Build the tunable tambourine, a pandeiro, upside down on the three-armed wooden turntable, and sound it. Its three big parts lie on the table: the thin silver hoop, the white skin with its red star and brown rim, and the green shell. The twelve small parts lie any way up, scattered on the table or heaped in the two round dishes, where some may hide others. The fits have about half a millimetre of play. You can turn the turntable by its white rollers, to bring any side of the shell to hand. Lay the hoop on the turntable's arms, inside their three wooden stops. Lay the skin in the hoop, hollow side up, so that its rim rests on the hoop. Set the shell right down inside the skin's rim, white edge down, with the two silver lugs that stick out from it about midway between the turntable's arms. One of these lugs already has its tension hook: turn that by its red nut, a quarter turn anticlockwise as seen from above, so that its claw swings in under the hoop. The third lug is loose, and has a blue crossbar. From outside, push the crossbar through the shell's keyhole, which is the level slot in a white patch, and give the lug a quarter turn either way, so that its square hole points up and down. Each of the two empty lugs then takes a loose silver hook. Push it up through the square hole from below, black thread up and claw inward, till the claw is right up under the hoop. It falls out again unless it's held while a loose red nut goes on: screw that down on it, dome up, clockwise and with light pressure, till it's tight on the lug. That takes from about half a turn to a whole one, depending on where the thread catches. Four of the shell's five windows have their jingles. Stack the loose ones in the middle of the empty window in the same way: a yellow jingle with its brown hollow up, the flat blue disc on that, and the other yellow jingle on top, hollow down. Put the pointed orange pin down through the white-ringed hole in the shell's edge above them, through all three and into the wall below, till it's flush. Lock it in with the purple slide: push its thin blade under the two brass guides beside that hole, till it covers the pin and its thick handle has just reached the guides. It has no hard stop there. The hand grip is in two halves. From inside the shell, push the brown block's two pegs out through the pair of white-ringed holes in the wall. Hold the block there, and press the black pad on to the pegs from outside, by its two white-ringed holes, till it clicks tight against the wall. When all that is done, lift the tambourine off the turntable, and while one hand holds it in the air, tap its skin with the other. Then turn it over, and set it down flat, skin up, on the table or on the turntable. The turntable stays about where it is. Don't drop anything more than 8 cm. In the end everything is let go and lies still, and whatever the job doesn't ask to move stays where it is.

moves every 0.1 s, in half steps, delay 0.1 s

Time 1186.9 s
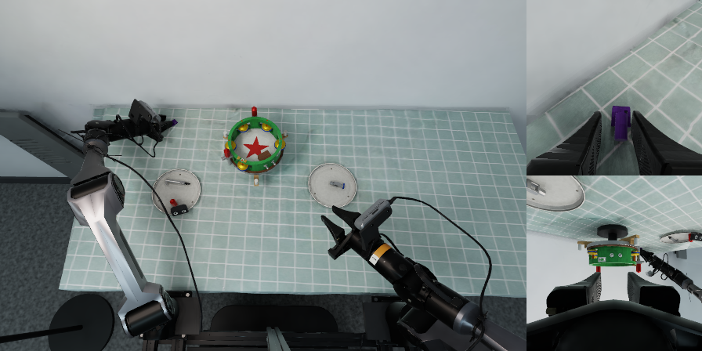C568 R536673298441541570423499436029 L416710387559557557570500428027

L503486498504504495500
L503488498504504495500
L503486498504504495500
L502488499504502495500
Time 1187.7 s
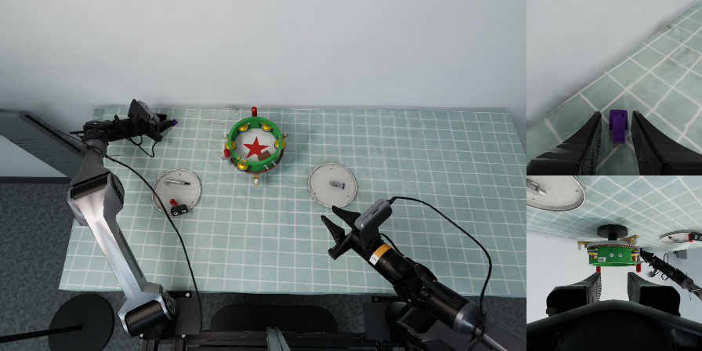C568 R536673298441541570423499436029 L417708387562554557568500427027

hold
L502508499
L501514497500502500500
L501518497
L501518497
L501518497498502501500
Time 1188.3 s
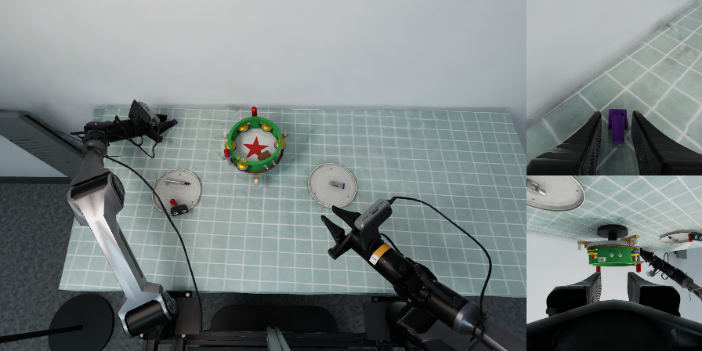C568 R536673298441541570423499436029 L417709387562554557567500426027

L501516497
L500516500
L500516500
L500512500
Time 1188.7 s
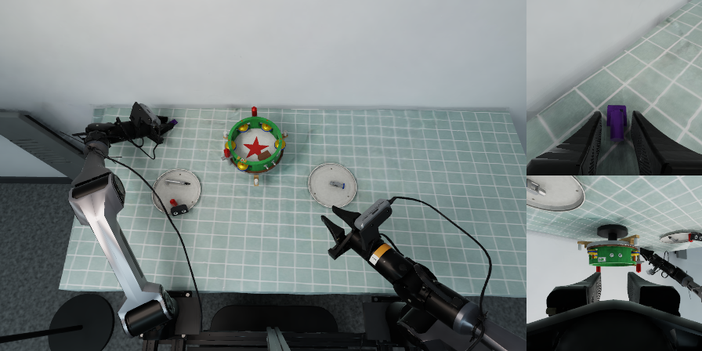C568 R536673298441541570423499436029 L417711387562554556567500426027

L500508500
L500504500
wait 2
L500502500500500500490
L500502500500500500490
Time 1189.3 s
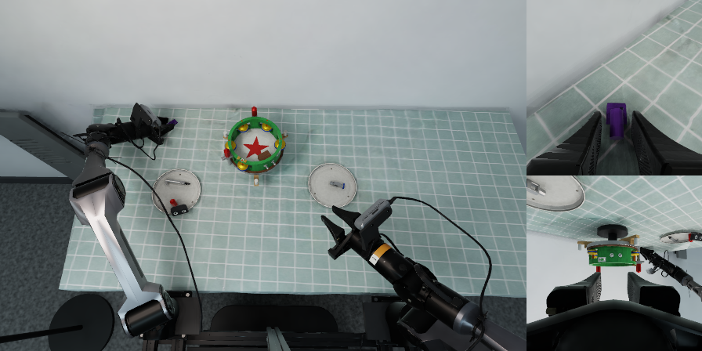C568 R536673298441541570423499436029 L417712386563554556567500426025

L500502500500500500494
hold
hold
hold
L500500500500500500483
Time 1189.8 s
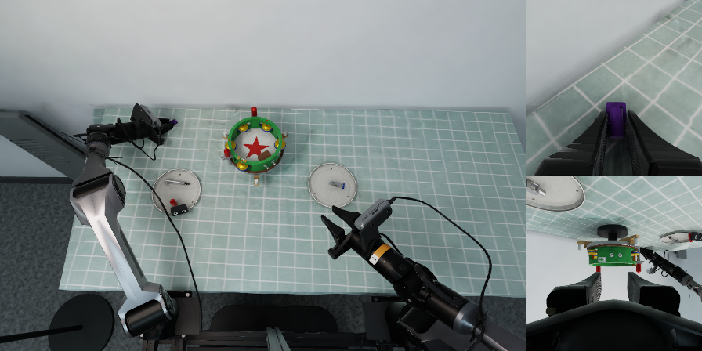C568 R536673298441541570423499436029 L417713386563554556567500425017

L500500500500500500483
L500500500500500500489
L500500500500500500489
L500500500500500500489
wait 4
L500474500
L500448500
L508428468489492504490
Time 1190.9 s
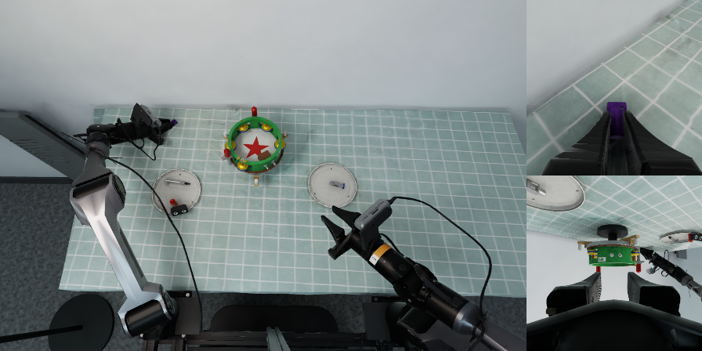C568 R536673298441541570423499436029 L417712386563554556567500425011

L517412436476486506490
L526424419469480510490
L529444420468476516490
L527470442474482515490
